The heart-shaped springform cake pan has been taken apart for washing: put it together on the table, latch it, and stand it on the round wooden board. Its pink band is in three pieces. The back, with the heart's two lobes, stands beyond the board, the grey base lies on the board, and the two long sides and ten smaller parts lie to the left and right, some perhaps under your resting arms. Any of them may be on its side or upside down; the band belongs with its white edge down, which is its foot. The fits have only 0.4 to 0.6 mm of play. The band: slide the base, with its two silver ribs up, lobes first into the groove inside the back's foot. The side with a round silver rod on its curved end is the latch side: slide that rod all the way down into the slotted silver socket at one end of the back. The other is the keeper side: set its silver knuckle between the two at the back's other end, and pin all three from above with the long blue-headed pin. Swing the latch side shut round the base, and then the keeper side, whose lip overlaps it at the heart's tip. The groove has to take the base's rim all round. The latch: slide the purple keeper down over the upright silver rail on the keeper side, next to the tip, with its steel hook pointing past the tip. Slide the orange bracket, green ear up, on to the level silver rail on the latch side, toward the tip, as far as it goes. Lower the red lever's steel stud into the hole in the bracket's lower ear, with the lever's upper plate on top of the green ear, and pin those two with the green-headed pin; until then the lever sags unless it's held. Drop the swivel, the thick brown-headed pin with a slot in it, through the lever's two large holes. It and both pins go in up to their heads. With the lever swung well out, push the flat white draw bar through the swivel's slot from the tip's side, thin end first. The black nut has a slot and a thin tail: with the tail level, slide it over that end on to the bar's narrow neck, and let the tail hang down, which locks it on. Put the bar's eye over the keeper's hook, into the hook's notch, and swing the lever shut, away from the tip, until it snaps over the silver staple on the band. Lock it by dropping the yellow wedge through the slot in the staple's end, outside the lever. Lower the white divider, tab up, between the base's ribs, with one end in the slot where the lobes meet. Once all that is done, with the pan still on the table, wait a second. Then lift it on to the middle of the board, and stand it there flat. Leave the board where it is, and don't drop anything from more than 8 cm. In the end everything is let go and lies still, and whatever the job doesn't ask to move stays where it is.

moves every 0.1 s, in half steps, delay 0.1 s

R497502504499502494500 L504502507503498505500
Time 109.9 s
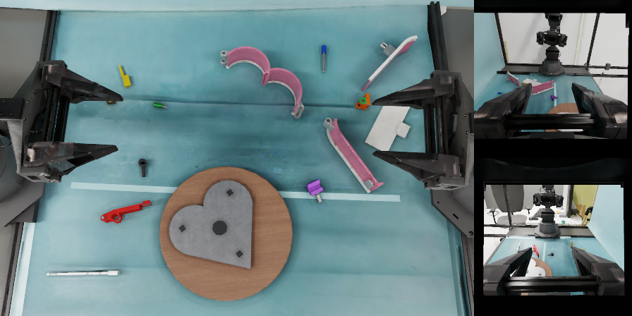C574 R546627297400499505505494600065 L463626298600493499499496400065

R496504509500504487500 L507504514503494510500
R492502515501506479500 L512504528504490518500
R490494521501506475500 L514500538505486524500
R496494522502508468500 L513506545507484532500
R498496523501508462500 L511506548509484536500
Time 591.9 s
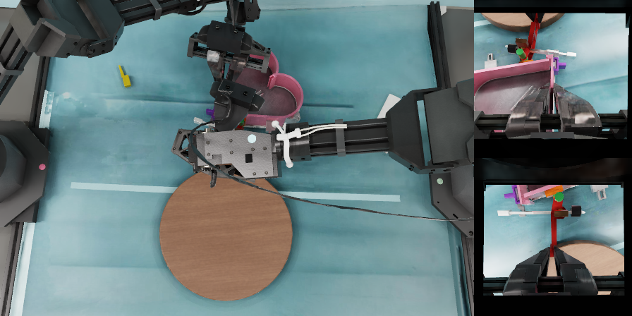C574 R497693303508597523596499471005 L496691336486571431403502522003

R521492494501468502496
R521492494501468502496
R522492496501466502496
R523494497500466500496
R522492500502468499496
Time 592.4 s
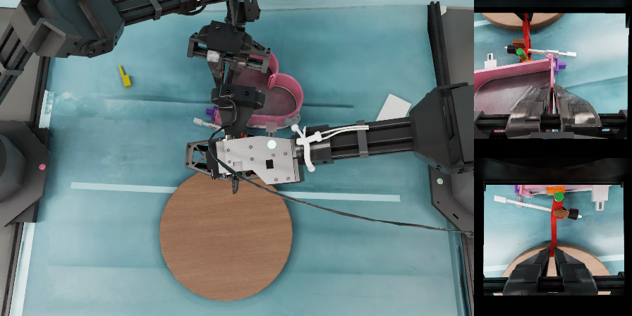C574 R501693302503597524600499493005 L496691336486571431403502522003

R524494499502468499496
R523494502503468501496
R522492504501468502496
R521492507501468502496
R521492507501468502496
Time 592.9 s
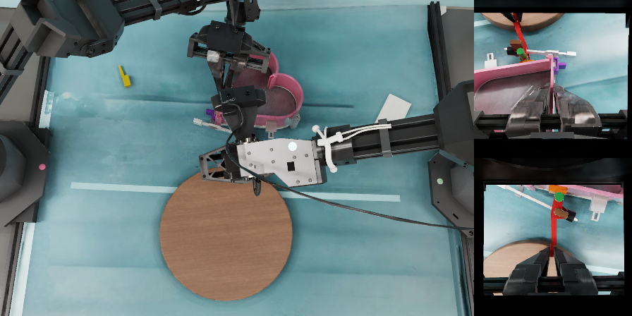C574 R506693301498597524598497518005 L496691336486571431403502522003

R522492509501468502496
R521492510501468502496
R521492512501470502496
R521490512501470502496
R521492512500470500496
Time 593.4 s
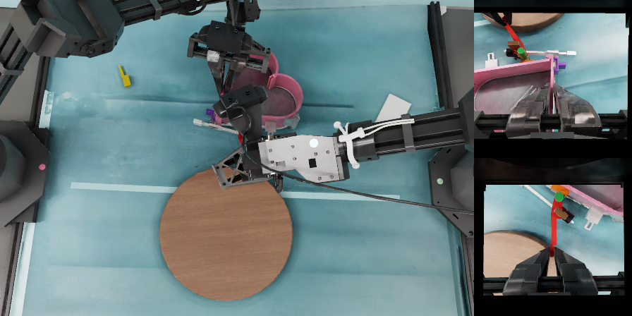C574 R511693302492597523590497543005 L496691336486570431403502522003

R521492514500470500496
R519492515499470503496
R520494517499470503496
R521494519499470503496
R520494517501472502496
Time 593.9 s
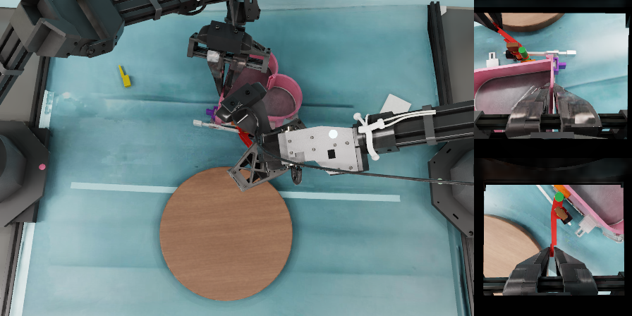C574 R515693305486597521574496567005 L496691336486570431403502522003

R518494518502472504496
R519496520502472504496
R517498521500472504496
R517498521501472506496
R515498521501472506496
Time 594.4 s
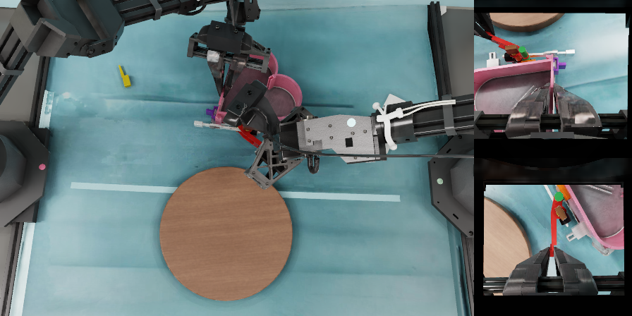C574 R519693308481596519557495582005 L496691336486570431403502522003

R515498521501474506496
R510496515500484504496
R508496516500486504496
R508498516499484503496
R508498516499484503496
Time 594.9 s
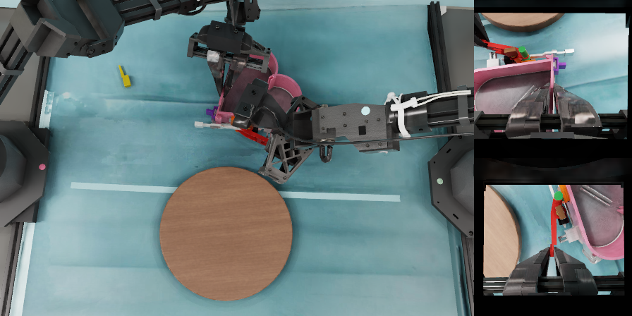C574 R521693311476596515539495592005 L496691336486570431403502522003

R508498516500484504496
R509500518500482504496
R507500514499488503496
R504498509
R503500505
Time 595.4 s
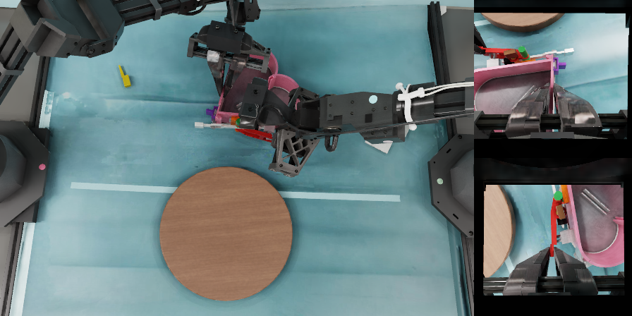C574 R523693313473596513527494596005 L496691336486570431403502522003

R502500504
R502500504
R501500506
R502498504
R502500504
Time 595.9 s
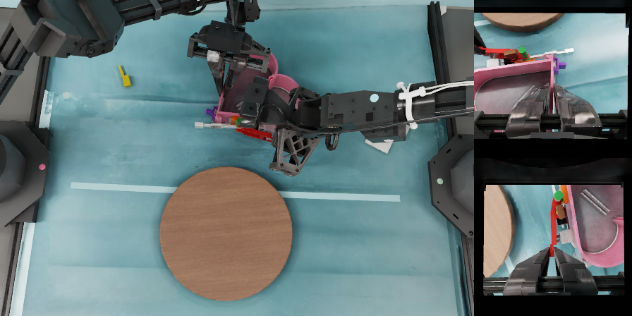C574 R523693314473595513527495596005 L496691336486570431403502522003

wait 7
R501500502497498499496
R502502504496494497496
R502500504498492496496
R502500504499492498496
R500500504499490498496
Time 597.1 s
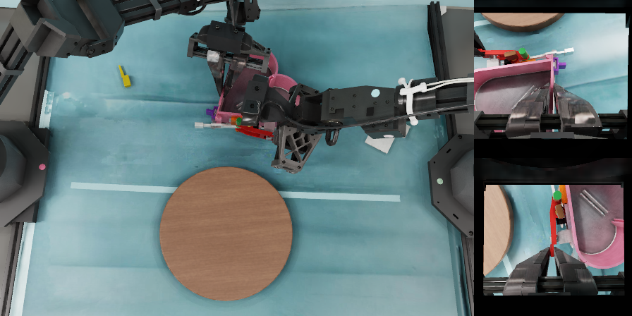C574 R523693315473596511524496597005 L496691336486570431403502522003

R502500504499488498496
R500500504499488498496
R500500504499490498496
R500500504500490500496
R500500504498490501496
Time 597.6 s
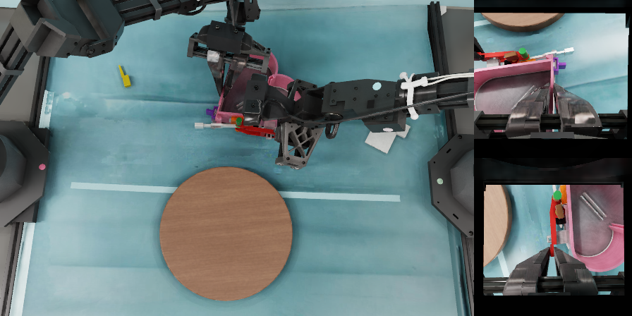C574 R524693316472596509516495599005 L496691336486570430403502522003

R501500506499488498496
R503500505499488498496
R501500502500494500496
hold
hold
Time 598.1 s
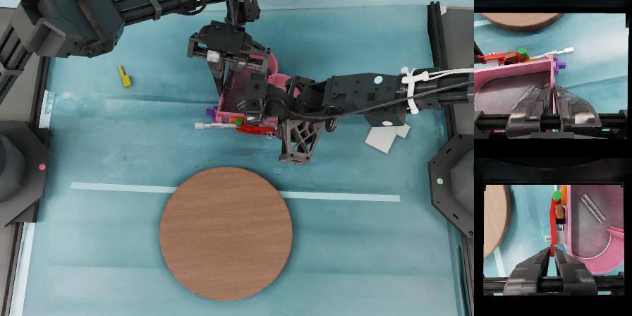C574 R524693317472596507509496599005 L496691336486570430403502522003

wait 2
R500502500499498498514 L501500502500500500514
R500500500500498500509 L500498500502502499514
R498500496500498500505 L501500502500500500510
R496502488 L503496501
R496500488 L504498498
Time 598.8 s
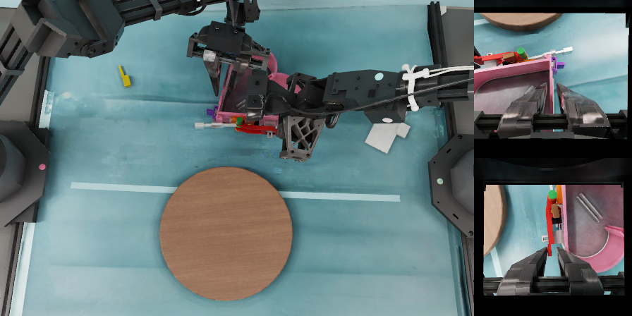C574 R524693319472596507510495599014 L496691336485570431403502523016

R497502490 L504496500
R498502492 L503496501
R499500494
R500500496
R500502496
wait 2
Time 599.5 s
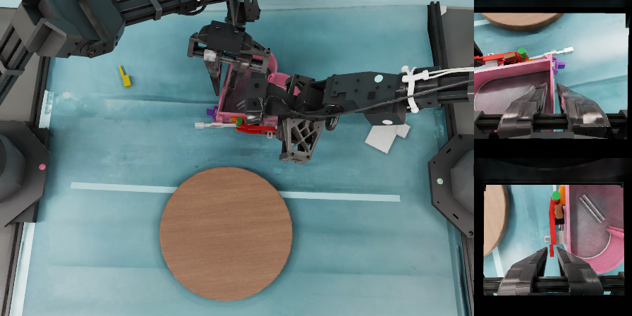C574 R524693318472596507509495599014 L496691336485570431403502522016

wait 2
R504486500 L503488510
R508472498 L504478521
R511460499 L504474530
R510456497 L504470534
R508470498 L502472539
R503486501 L501474538
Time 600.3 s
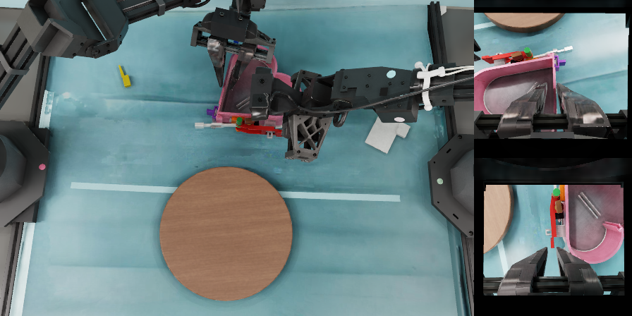C574 R526687317472596507509495600014 L498685339485571431403502524016

R500496500 L489486528505494502500
L477500516512492501500
L456506511521486501511
L438504511529482499511
L424506513534478501506
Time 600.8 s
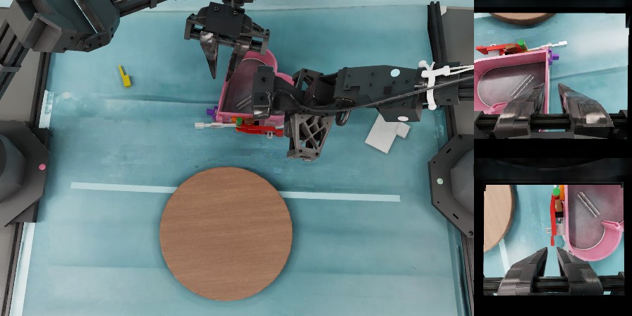C574 R526686317472596507509495600014 L492685342488577437402499518025

L414510516537476502500
L436510512527484500500
L434512511528482502500
L424518509530480503500
L438512511523484502500
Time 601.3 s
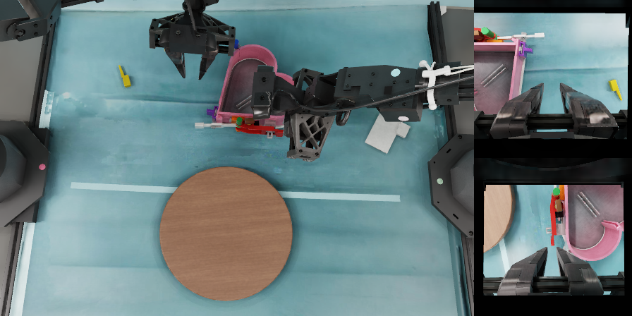C574 R526686317472596507509495600014 L479687343495588453400497505026

L436514510526482503500
L422520510531480504500
L437514509526484503500
L433518509526484503500
L428522507527482504500
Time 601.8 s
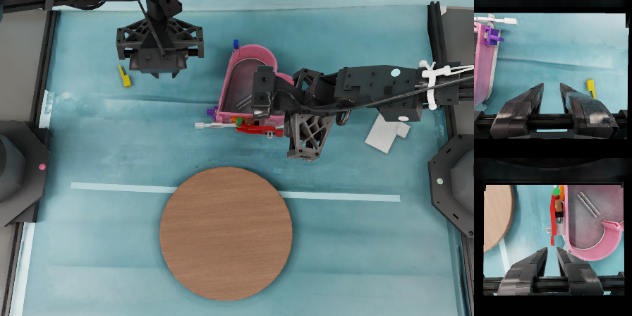C574 R526686317472596507509495600014 L466689344499596474400497491026

L436520507523484502500
L443518506520486504500
L445518505518486504500
L449518505517488503500
L455516504515490504500
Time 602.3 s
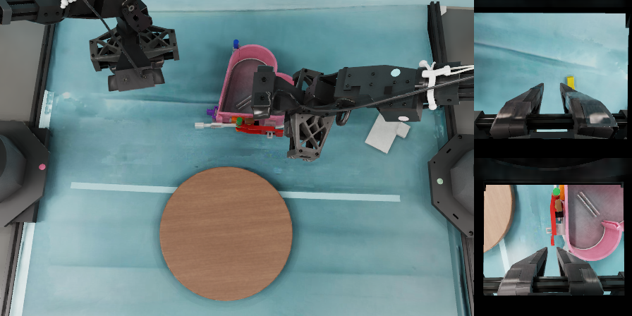C574 R526686317472596507509495600014 L455691345501599490402499480026

L462516505511492504500
L468516503507494505500
L470516502506494504500
L470516502506494504500
L470516502506494504500
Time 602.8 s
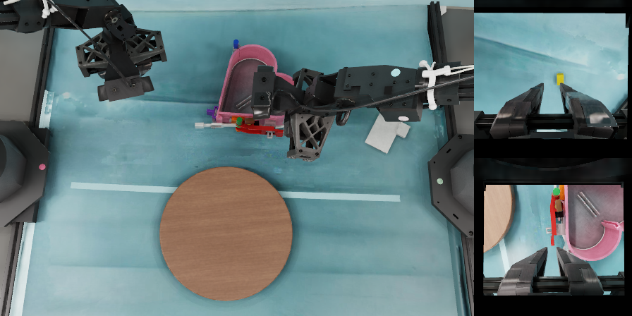C574 R526686317472596507509495600014 L451692346502600497403501476026

L469516504506494504500
L475516504504496504500
L481514503
L485514501
L487512500
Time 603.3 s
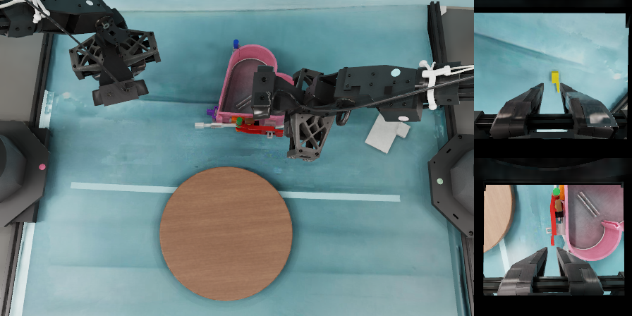C574 R526686317472596507509495600014 L448692346501600500403501474026

L487512500
L488512499
L489510501
L492508502
L496506500
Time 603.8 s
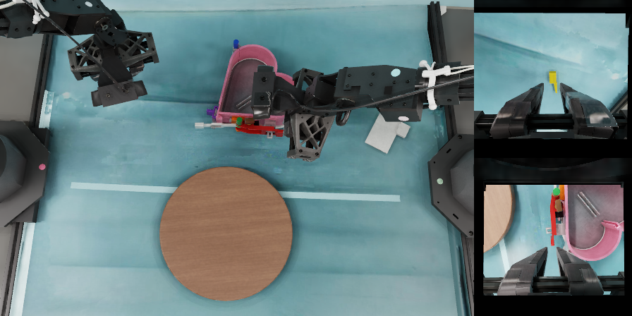C574 R526686317472596507509495600014 L447693346500600500404500474026

L497504499
hold
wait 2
L500514500
L500524500
L500524500
